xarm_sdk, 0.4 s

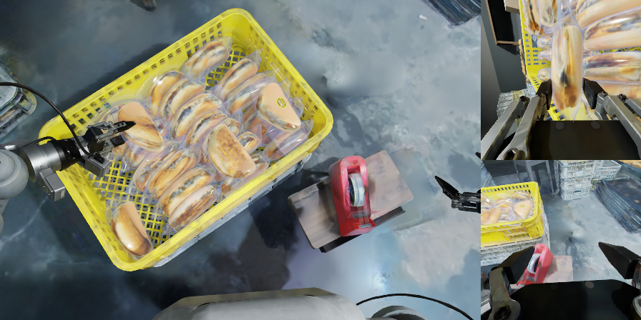R 301 -441 533, 75 32 -58, 41 -91 2, 101. L 468 251 417, 44 -74 -52, -34 40 -85, 44. Camera 142 14 1334, 24 -2 -97, -7 -100 0
right.set_servo_cartesian([300.6, -441.4, 533.0, 178.3, -54.7, 25.4])
right.set_gripper_position(850)
left.set_servo_cartesian([468.3, 251.4, 417.0, -121.2, -4.4, -146.7])
left.set_gripper_position(369)

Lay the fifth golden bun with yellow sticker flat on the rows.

left.set_servo_cartesian([471.5, 257.8, 390.0, -122.1, -4.1, -145.3])
left.set_gripper_position(366)
